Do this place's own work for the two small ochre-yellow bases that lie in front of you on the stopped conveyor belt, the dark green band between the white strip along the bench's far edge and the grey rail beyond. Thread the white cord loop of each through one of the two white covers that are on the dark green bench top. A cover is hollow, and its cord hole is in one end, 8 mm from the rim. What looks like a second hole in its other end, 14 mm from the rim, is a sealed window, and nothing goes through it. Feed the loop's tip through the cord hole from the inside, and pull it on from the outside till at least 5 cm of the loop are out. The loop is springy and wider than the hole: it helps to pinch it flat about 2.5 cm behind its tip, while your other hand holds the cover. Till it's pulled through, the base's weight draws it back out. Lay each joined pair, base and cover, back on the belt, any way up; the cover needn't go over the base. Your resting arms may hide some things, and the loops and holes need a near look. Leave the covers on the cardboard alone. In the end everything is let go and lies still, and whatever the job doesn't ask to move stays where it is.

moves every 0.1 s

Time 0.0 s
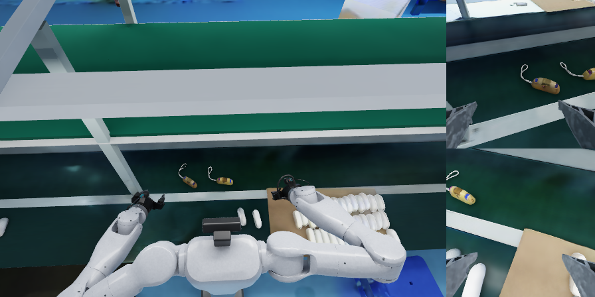C557 R573797385482582555595500531082e623713289 L424797380517557580598501478083e393736256

Le506513495
Le512525490
L500498501e516532489
L500497502e518532490
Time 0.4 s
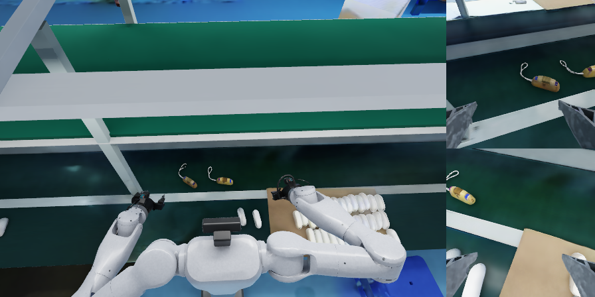C557 R573797385482582555595500531082e623713289 L424797380517558580597502477083e397744254

L500497502e517529493
L500497502
hold
hold
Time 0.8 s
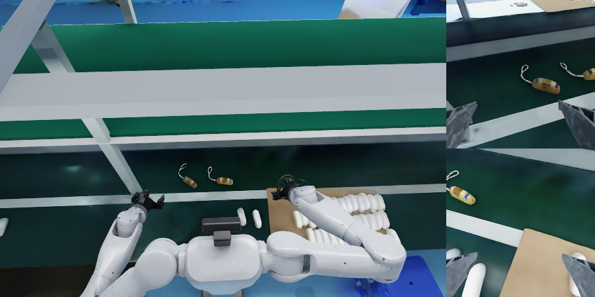C557 R573797385482582555595500531082e623713289 L424796380517557580598501478083e400748252

hold
hold
hold
hold
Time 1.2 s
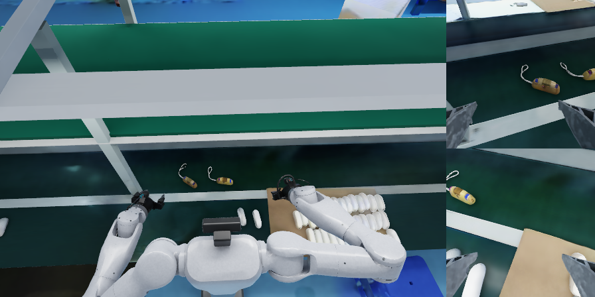C557 R573797385482582555595500531082e623713289 L424796380517557580598501478083e401750252

hold
hold
hold
R495502503499498498474 L503503503498499499474
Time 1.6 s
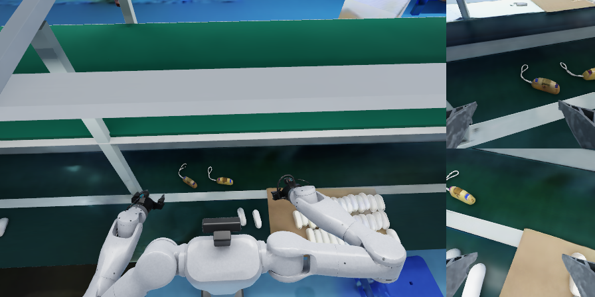C557 R573798385483582554595500531077e623713290 L424797380517558580598500479078e401750253

R490504506499496497474 L505505506495497497474
R486504508499495497485 L506505509495497497485
R487505508499495497500 L506504510495497497500
R486504509499495497500 L506505509495497497500
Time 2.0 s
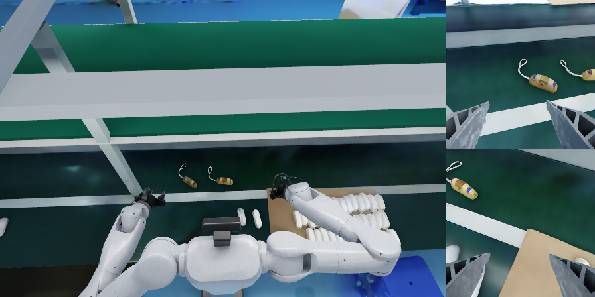C557 R569800387484584551593496537057e624718295 L427799383517563576598494484058e399754258

R490503506499497498500 L503502507497498498500
R489502507499497499500 L503502506497498498500
R489504507499496497500 L504504507495496498500
R486504509499495497500 L506505509495496497500
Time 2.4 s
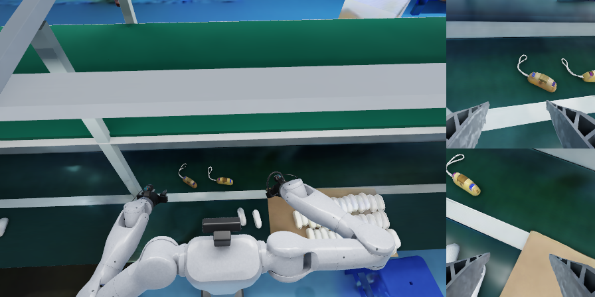C557 R565802389484586548591493542057e624723300 L429801385516567572599489489058e398756263

R485504509499495497500 L507504510495497497500e490497521
R486503510499495497500 L505505509495496497500e488493522
R490502506499497499500 L502502506497498500500
R490502507500497499500 L503503506497498499500
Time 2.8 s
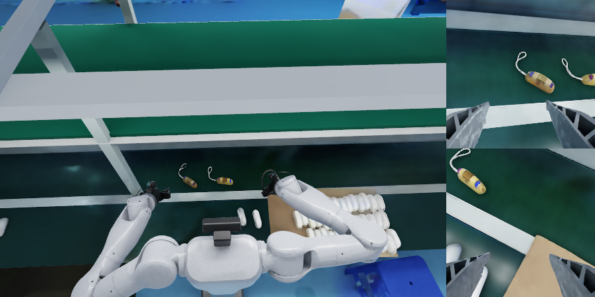C557 R561803392485587546588490547057e623728306 L431803388515571569599485494058e395756270

R490504507499496497500 L504504507495497498500
R486504508499495497500 L505505509495496498500e492495522
R485503509499495498500 L505504510496496498500e490491523
R486504509498495498500 L504505509495496499500
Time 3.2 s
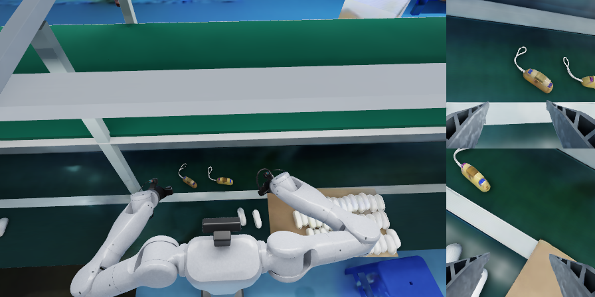C557 R557805394486589543584488553057e621733312 L433805391514576564598481501058e393756278

R490503507499497498500 L502502506497497499500
R489503506499497498500 L503502507497497498500
R488504506498495498500e494502516 L504505507495496498500e498500518
R486504508499495498500e493501519 L506505509495496498500e498500521
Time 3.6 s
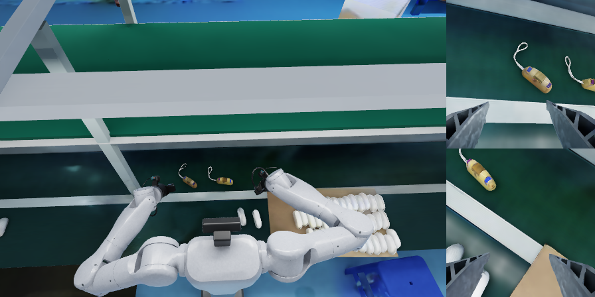C557 R552807396487591540580486558057e618736318 L435807393514579560597478507058e393758284

R488502510499495497500 L503504509495495499500
R487503509499495497500 L504504510495495498500
R490503506499496499500 L504502507497497498500
R490504505499496499500 L504502507497497498500e501501512
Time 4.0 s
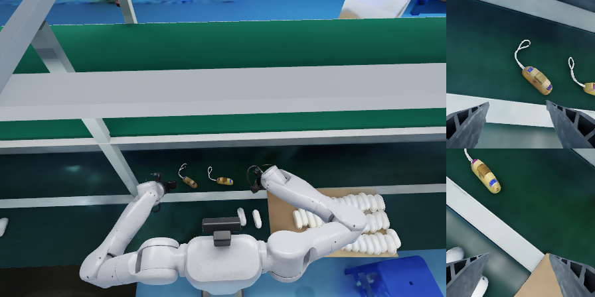C557 R548809399487592538576485563057e615737324 L437809396513582555596476514058e395761290

R490505506498496497500e492494518 L504505507496495498500e502502515
R486504507498495497500e490490523 L503505509496495499500
R487501511499495497500 L506505508495495498500
R487502511499495497500 L507505508495495498500
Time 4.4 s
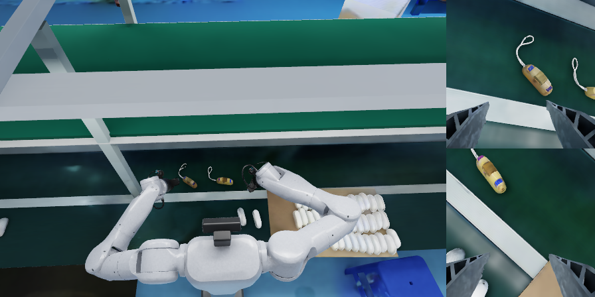C557 R544811401489593534572484568057e612735331 L439811399511586550594475522058e397763297

R491502507500496498500 L504503506497497498500
R490502506500496498500 L504504506497497498500
R489504506498495498500e490490517 L504506507495495499500e505503516
R487505507498494498500e487488520 L507506508495494498500e507503519
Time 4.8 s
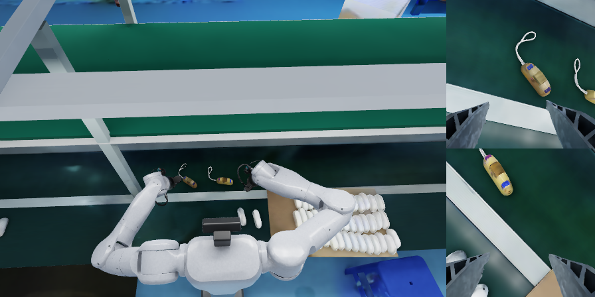C557 R540813403489594531567484573057e608733337 L441813401510588546592474529058e400766302

R488502511499495497500 L505505509495495499500
R488503510499495497500 L505506508495495498500
R491503506499496498500 L504503506497496498500
R491504504499496498500e488485514 L504504505497496499500
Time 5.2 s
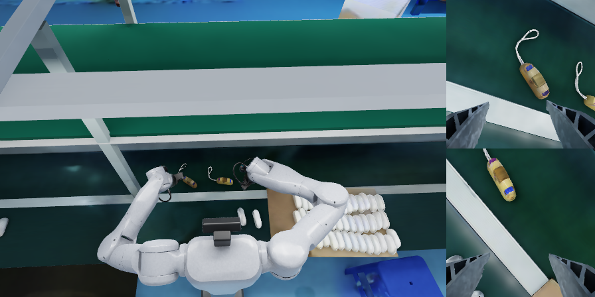C557 R536815406490595529562483577057e603730343 L443815404509591541590475536058e403767308

R490505506498495498500e485482518 L505506506495495499500e504497516
R489503510499494497500 L506506507494494499500e504496519
R488503510499495497500 L503505509495494500500
R487505507498495498500 L506506509495495499500
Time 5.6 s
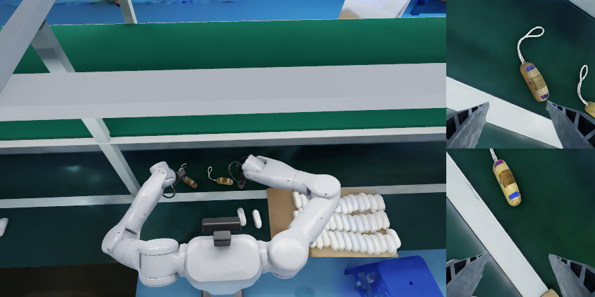C557 R532817408491596525555484582057e597726349 L445818407507593535586477545058e405767314

R491503505499496499500e484483514 L504504505497497499500
R492504506499496498500e481479514 L504504505497496499500e499492511
R492503509499495496500 L504506505495494499500e500490515
R488504509499495497500 L501506507495494500500
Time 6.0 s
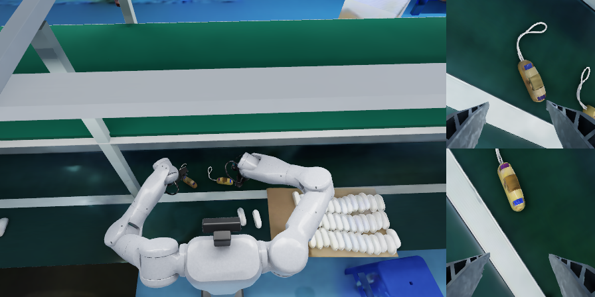C557 R528819410492597522550484585057e590721354 L447820409507595530583478551058e407766320

R487506507498495498500 L503506508495494500500
R488507507498494498500e473485514 L506507507495494500500
R492504506499496499500e477482511 L505505505497496499500e500490512
R494502508500496497500 L504505504497496499500e498487513
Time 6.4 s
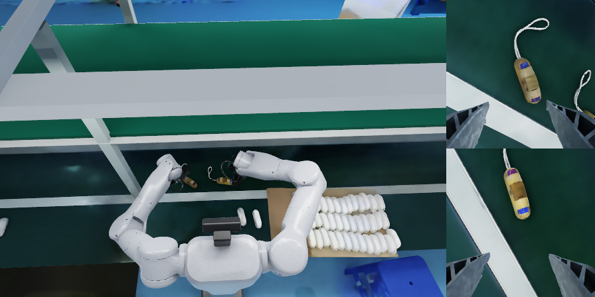C557 R524821412493598519544486589057e581717359 L450822411507597525579480558058e411765325

R491504508499495498500 L498506506496495502500
R487507507498494498500 L502507507495494501500
R488508506498495498500e472495509 L506507507494494499500
R488508506498494498500e471494509 L505507507494494499500e508490517
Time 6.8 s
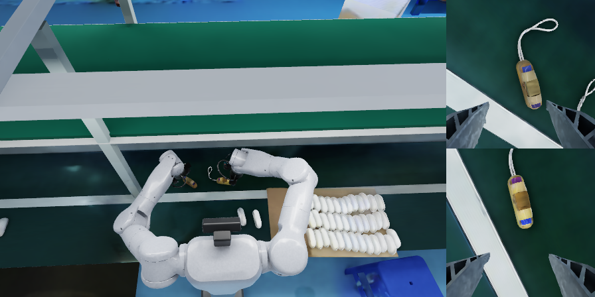C557 R520824414494599515537488592057e573717362 L451825414505598518574484565058e414763331

R493503506500496497500 L504504504497496500500e501487513
R492504507500496498500 L501504505498496502500
R491507506498495499500 L501506505496494501500
R490508506498495498500 L504507505495494500500
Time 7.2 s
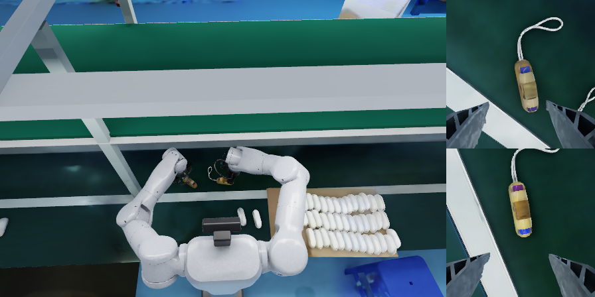C557 R516826417495599513531489594057e565717364 L452827416503599514570488570058e417760336

R491507505498496498500e477502504 L504506505496495500500e508490514
R491507504498496499500 L503506505496495500500e506488513
R493505505499496498500 L500504506497496501500
R494505504500497499500 L502503504498497501500
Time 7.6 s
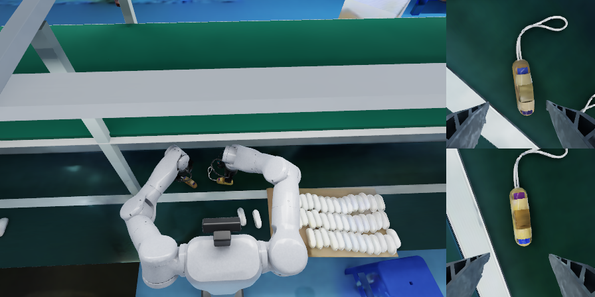C557 R513828419496599511526491596057e558718365 L454829418502600509566492575058e420757340

R494505502499497499500 L503504502497497501500
R495505502499497499500 L501504502497497500500e505491509
R494505503499497499500 L501504503498497500500e503489509
R495505502 L497503503498497502500
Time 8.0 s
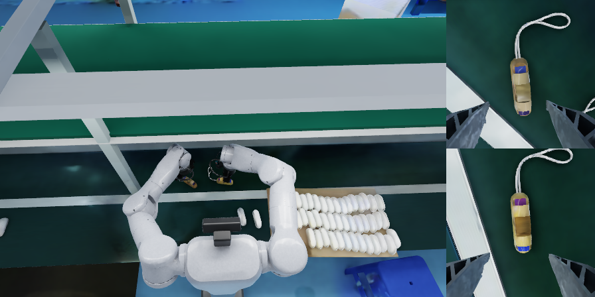C557 R511830420497600509523492597057e554720365 L455831419502600506563494577058e422755343

R496504502499498499500 L500503502498497501500
R496504501 L502502502498497500500
R496504502500498500500 L501502501
R496504501499498500500 L501502501499498500500e502491506
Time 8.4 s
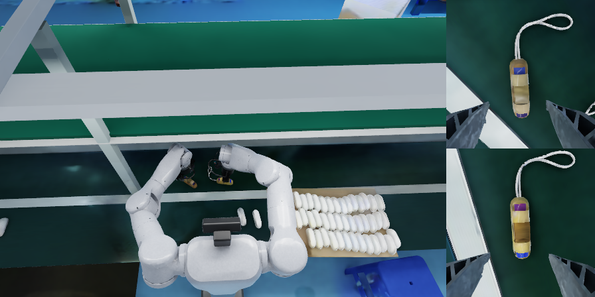C557 R510831420497600508520493598057e551722365 L456832419502600504561496579058e425754345

R497503501499498499500 L501503501498498500500e503490507
R497503502 L496502503498498502500
R496503501499498500500 L499502503499498501500
R497504501 L502502501499498500500
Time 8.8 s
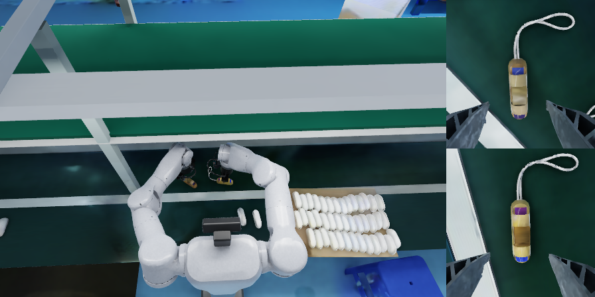C557 R509832421497600507518494598057e549724365 L456833420501600502559498581058e427752348

R497504502500498499500 L501503501498497500500
R497504501 L501503501498497500500e506493506
R496503501499498499500 L501502501e506493506
R497502501 L498501502499499502500
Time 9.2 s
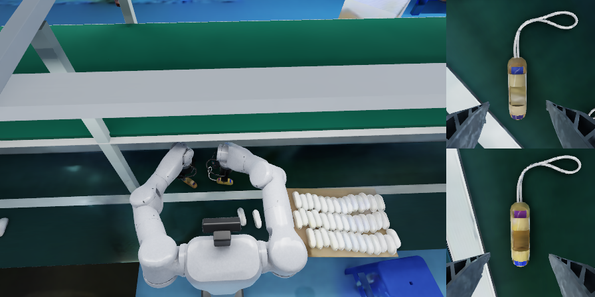C557 R508833422498600506516495599057e546726365 L457834421500600500557500582058e428750349

R498502501
hold
hold
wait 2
R499506500500499500495 L499505500500500500495
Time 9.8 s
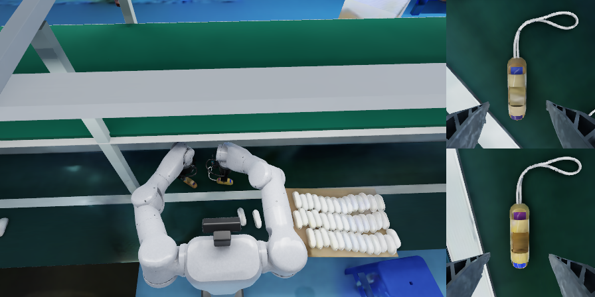C557 R507833422498600506515494599056e545727364 L457834421500600500557500582057e430750350

R499512500500499500495 L499511500500500500495
R499516499 L500515499
R498516499 L500516498
R498514500 L500514498
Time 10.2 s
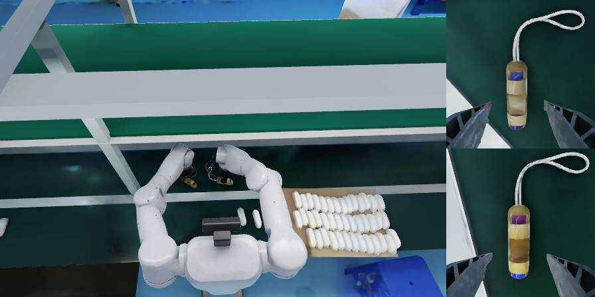C557 R507839422498600506515494599053e543732364 L456839421500600500557500582054e432752350

R498514500 L501513498
R499514500 L501513498
R499513499 L501513498
R498512499 L500512498
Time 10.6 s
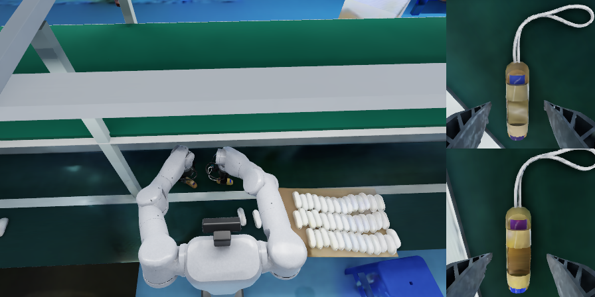C557 R506844423498600506515494599053e540737362 L456843421500600500557500582054e434753350

R498511499 L501511498
R499510499 L501510498
R499508500500499500500 L501509498
R499507500 L501508499
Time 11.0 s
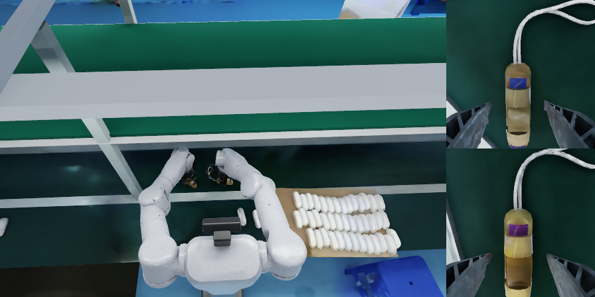C557 R506847423498600506514494599053e538741361 L456846421500600500557500582054e436754350

R499507499 L501508499
R500507499 L501508499
R500504499 L501506498
R500502499500500500465 L501504498500500500465
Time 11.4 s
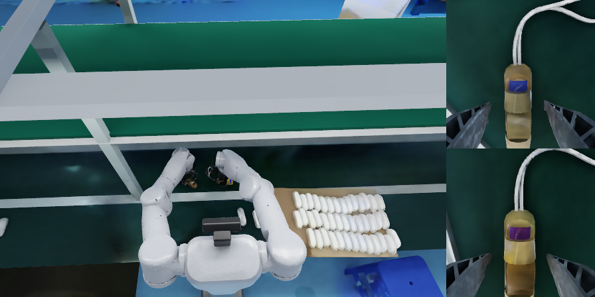C557 R506849422498600506514494599046e537744360 L456848421500600500557500582047e437755350

R500500500500500500465 L501502499500500500465
R500500500500500500478 L500502499500500500478
R500500500500500500495 L500502499500500500495
hold
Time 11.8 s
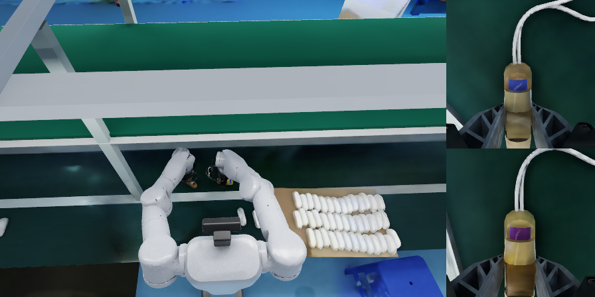C557 R506849422498600506514494599022e537743360 L456848421500600500557500582022e437755350

hold
R500500500500500500506
R500495500 L500496499
R500490500 L500491499
R501486502 L500488500500500499507
R501485503 L500486502
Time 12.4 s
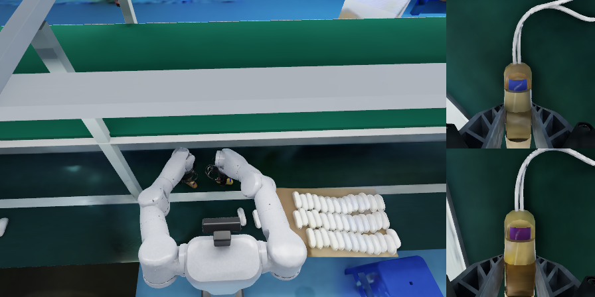C557 R506846422498600506513495599022e539740361 L456846420500600499557501582022e435754350

R501490502 L499489503
R501495502 L500494503
L500497502
L500497502
L500497502
